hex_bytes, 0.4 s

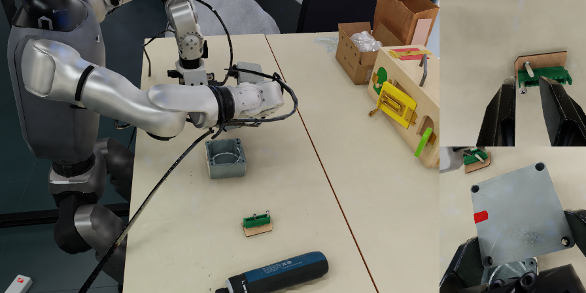R 31 504 692, -29 71 64, 92 2 40, 75. L -67 539 814, -3 99 10, -97 -1 -23, 19. Camera 580, 0 65 76, 100 -1 0

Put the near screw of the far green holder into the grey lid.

8008008008008008003F97FF82182A801801804C0E
